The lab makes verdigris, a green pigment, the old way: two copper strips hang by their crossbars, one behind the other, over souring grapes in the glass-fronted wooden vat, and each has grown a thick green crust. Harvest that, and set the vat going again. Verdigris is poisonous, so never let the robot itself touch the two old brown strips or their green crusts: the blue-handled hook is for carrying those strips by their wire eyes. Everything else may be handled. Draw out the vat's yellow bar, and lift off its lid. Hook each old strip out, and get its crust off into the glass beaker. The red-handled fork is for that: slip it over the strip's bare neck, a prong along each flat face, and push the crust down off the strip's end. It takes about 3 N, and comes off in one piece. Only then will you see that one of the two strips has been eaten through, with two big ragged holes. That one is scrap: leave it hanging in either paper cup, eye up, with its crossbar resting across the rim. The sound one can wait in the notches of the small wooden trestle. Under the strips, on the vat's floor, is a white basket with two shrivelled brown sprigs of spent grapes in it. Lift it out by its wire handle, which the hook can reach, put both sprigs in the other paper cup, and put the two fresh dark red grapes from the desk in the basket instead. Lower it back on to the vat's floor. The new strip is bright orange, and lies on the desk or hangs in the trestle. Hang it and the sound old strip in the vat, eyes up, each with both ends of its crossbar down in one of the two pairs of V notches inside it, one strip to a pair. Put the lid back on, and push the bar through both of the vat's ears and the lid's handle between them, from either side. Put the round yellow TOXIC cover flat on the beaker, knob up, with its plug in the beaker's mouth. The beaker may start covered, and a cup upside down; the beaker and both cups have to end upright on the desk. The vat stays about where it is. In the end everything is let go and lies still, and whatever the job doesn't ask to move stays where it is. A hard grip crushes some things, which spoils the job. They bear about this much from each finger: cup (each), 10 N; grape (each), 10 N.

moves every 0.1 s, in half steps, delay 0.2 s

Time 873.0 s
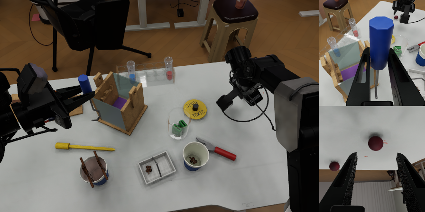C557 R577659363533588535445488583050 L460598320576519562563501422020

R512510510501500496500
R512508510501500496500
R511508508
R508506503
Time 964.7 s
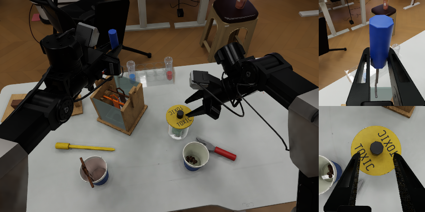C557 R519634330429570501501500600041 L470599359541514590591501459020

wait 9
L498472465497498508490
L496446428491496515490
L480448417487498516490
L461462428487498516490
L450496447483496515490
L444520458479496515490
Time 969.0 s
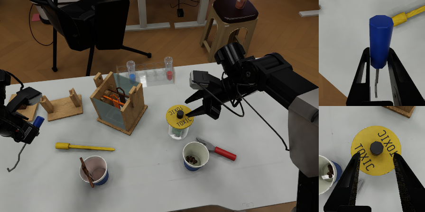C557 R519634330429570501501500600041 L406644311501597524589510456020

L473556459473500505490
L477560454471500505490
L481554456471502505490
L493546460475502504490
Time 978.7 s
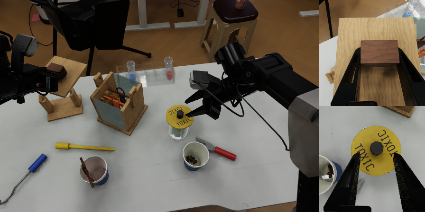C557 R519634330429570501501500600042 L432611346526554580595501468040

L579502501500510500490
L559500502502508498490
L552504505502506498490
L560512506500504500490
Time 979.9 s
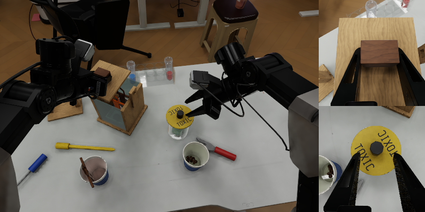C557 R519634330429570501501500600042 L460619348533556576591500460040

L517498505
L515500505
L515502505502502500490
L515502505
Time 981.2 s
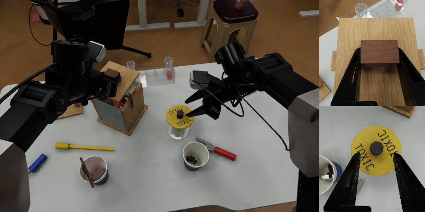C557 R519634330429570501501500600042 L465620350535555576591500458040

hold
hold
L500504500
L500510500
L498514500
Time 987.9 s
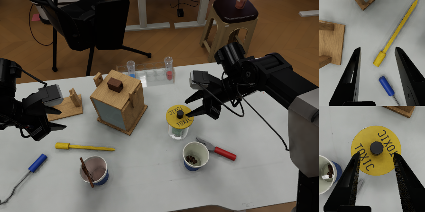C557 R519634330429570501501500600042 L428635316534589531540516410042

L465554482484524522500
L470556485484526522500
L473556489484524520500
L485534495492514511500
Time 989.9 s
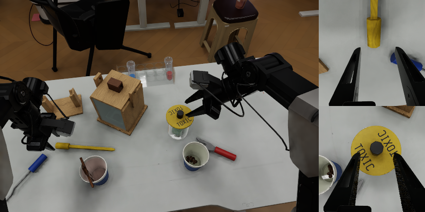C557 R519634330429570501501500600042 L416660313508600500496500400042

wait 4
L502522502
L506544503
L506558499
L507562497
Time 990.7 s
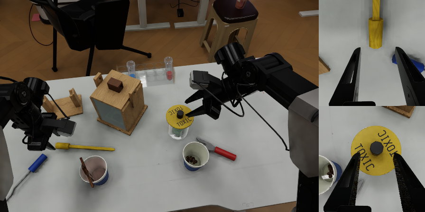C557 R519634330429570501501500600042 L416663314508600501496501400042

L504540499498500500460
L503516496498500500460
L500502500500500500473
L500502500500500500482
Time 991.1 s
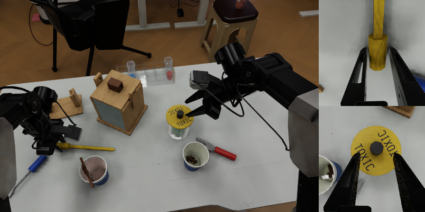C557 R519634330429570501501500600042 L417671313508600499495500400019

L500502500500500500482
L500502500500500500482
L493462503509500497490
L487424506513498496490
L473414516528498491490
L461428526539498486490
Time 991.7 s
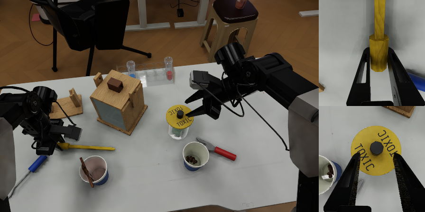C557 R519634330429570501501500600042 L417666313509600502495502400019

L453446526539496486490
L456454531537496486490
L459458540539498486490
L460462544539498486490
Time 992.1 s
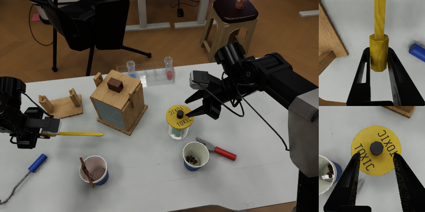C557 R519634330429570501501500600042 L410652320518594529498530405019

L461464548537500488490
L462466554537502488490
L467468561539502488490
L467472565538502490490
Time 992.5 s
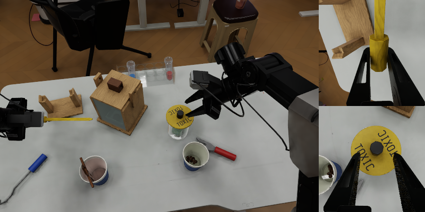C557 R519634330429570501501500600042 L403645330528581552501554416019

L479488537521502494490
L481492539521502494490
L482482558532504491490
L484488544523502494490
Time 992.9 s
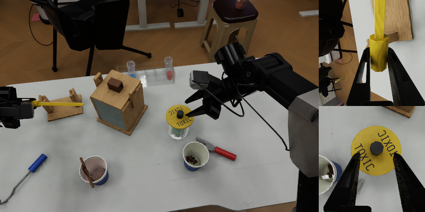C557 R519634330429570501501500600042 L399640342534563570502573432019

L484494544521504494490
L488486561532506493490
L486490546523502496490
L492494545523504496490
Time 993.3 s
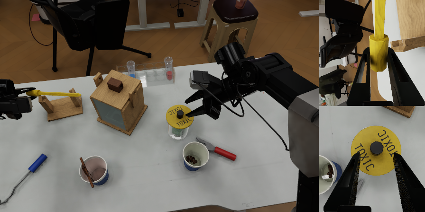C557 R519634330429570501501500600042 L397638352539548579504584446019

L496484560533508496490
L497486544525506498490
L503496543523506498490
L509486556531508497490
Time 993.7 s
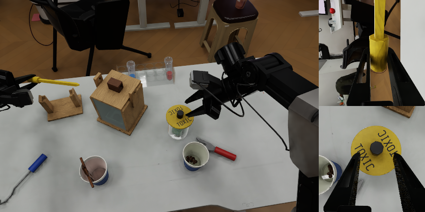C557 R519634330429570501501500600042 L396635362542533584504592462019

L507488542524506500490
L515496533520506501490
L519488534524508500490
L523484534526508502490
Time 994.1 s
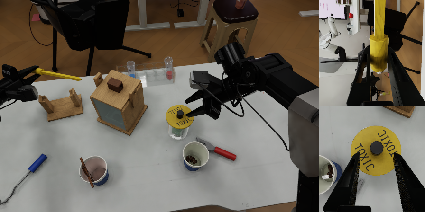C557 R519634330429570501501500600042 L398634370546518587504597478019

L513492518514504502490
L514496511510504502490
L514490511512504502490
L519488509512504502490
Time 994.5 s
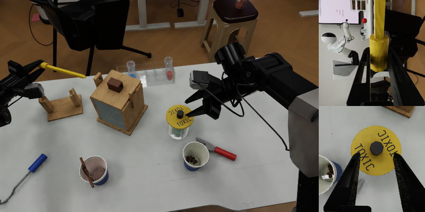C557 R519634330429570501501500600042 L401631374548509587501599489019

L517492507510504500490
L513494506510504500490
L513496508510502502490
L513498508508502501490
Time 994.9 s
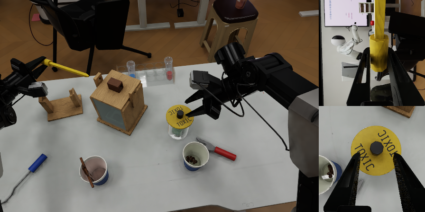C557 R519634330429570501501500600042 L403629375550503587501600496019

L513496506508502501490
L506494503
hold
hold
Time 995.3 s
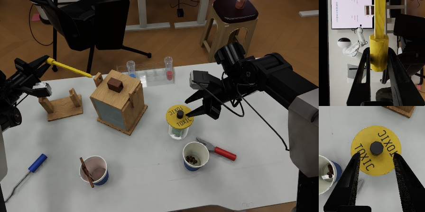C557 R519634330429570501501500600042 L406629376551500586499600501019

hold
L504500499
L511498496
L513500494
L513502494
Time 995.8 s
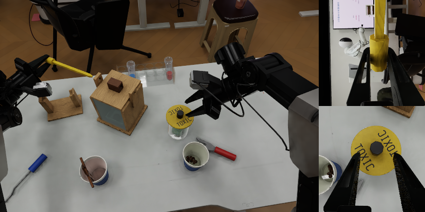C557 R519634330429570501501500600042 L406630376551500586500600501019

L513494494
L513496494
L513498494
L514500492
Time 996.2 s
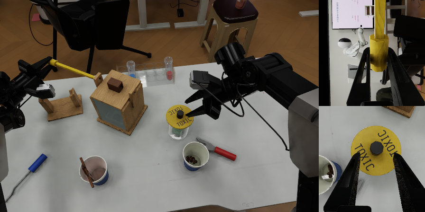C557 R519634330429570501501500600042 L409630375551500586500600501019

L511498494
L513498494
L513498494
L513498494
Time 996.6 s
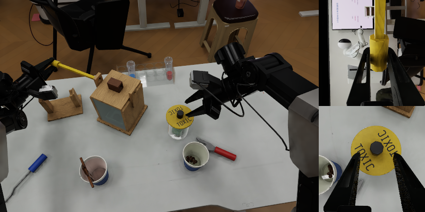C557 R519634330429570501501500600042 L411630374551500586500600501019

L509498495
L505498497
hold
hold
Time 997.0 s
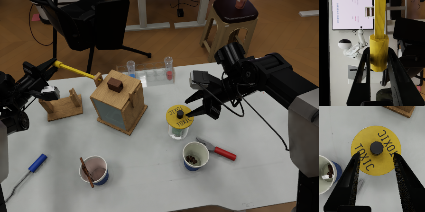C557 R519634330429570501501500600042 L412630373551500586500600501019

hold
L528498489
L555498475
L550500480
L548500480
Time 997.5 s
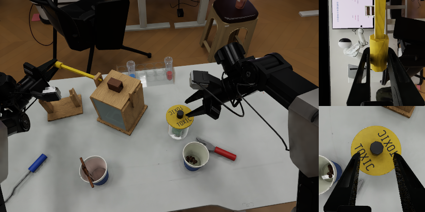C557 R519634330429570501501500600042 L416630371550499587500600501019

L549500474
L564502468
L572498470
L566500471
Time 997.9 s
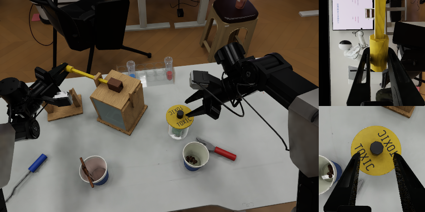C557 R519634330429570501501500600042 L428630366550499586500600501019

L562500470
L564500470
L562500472
L540500480
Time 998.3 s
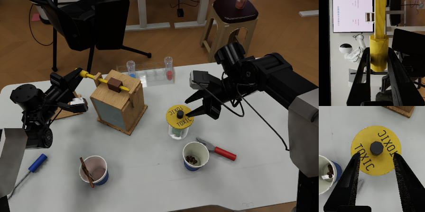C557 R519634330429570501501500600042 L440629361549499587500600501019

L524502488498506502490
L513500494
L502498498500502500522
L502498498500502500522
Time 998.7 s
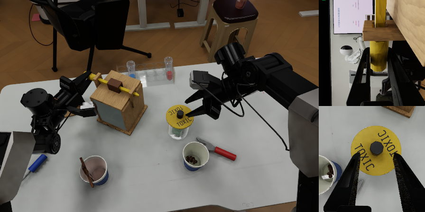C557 R519634330429570501501500600042 L444629359550500586500600500019

L500500500500502500517
hold
hold
hold
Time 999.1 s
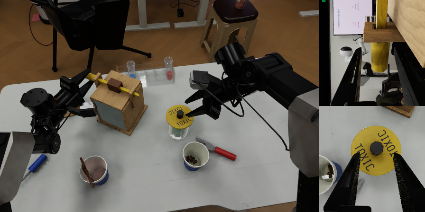C557 R519634330429570501501500600042 L444629359552500586500600500040

hold
L491498484
L483496471
L479496470
L487494482
L490498486
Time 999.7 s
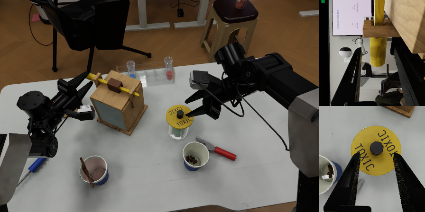C557 R519634330429570501501500600042 L442629355552500585500600500040

L491498484
L487498484
L488496486
L490498488
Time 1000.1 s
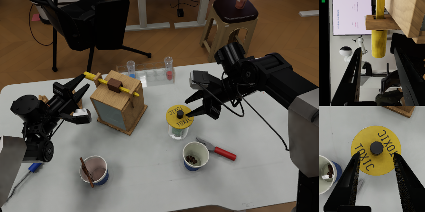C557 R519634330429570501501500600042 L441629352552500585500600500040

L490496486
L490498486
L493498493
L496498497
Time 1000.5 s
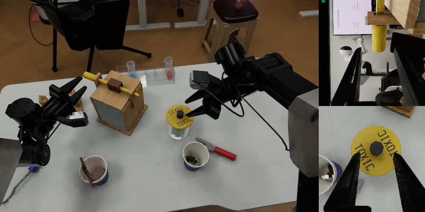C557 R519634330429570501501500600042 L439628350552500585500600500040

hold
hold
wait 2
R500472486500500500540 L483488493500500500540
R500450474500500500540 L469478489500500500540
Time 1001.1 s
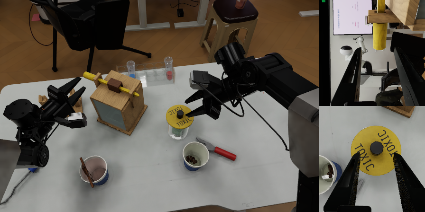C557 R519634330429570500501500600049 L439628349552500585500600500047

R499440471504500501538 L461472489502498500539
R496448475504498501520 L469478491500498500520
R496474485500498500508 L473482491498498500508
R497490495 L477482492
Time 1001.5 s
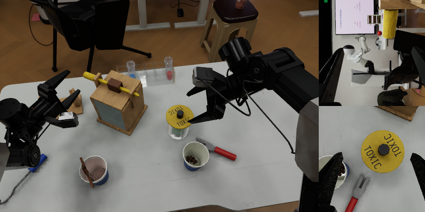C557 R519625325429570501501500600093 L433624347552499586500600501092

L479482494
L483488495
L485490495
L487490496
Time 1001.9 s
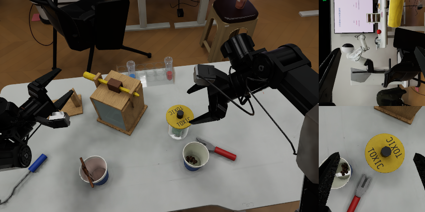C557 R519623325428570501500499600094 L429621346552500586500600500093

L488490498
L488490498
L490490498
L494494499
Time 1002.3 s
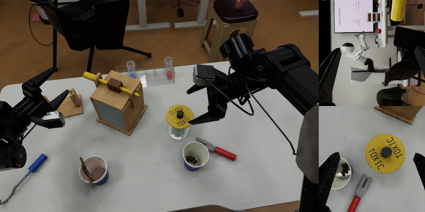C557 R519623324429570501500500600094 L427620345552500586500600500093

L498496500
hold
hold
hold
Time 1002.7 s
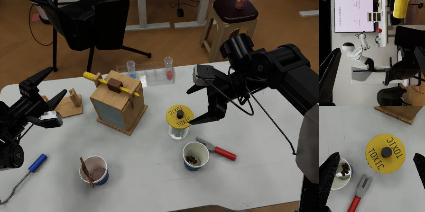C557 R519623324429570500500500600094 L426619345551500586500600500093

hold
hold
hold
hold
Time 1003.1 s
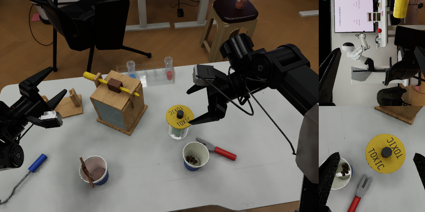C557 R519623324429570500500500600094 L426619345551500586500600500093

hold
hold
hold
hold
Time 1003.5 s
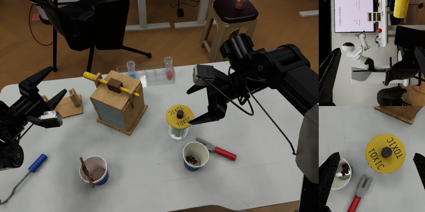C557 R519623324429570500500500600094 L426619345551500586500600500093

hold
hold
hold
hold
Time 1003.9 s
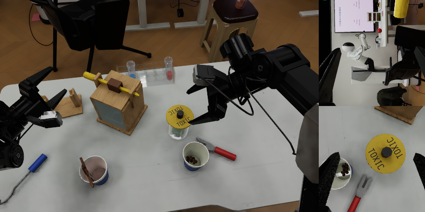C557 R519623324429570500500500600094 L426619345551500586500600500093

done
